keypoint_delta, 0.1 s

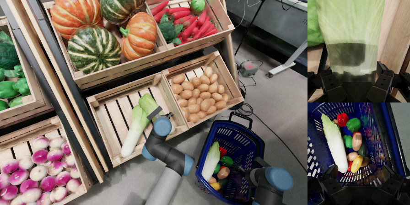R 460 863 146, 8 98 18, 69 7 -72, 85. L 52 800 457, 6 81 58, 75 -42 51, 68. Camera 1267, -1 81 59, 100 1 0

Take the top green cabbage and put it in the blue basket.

R495449508450480503472511536 L502449475472516481531482522
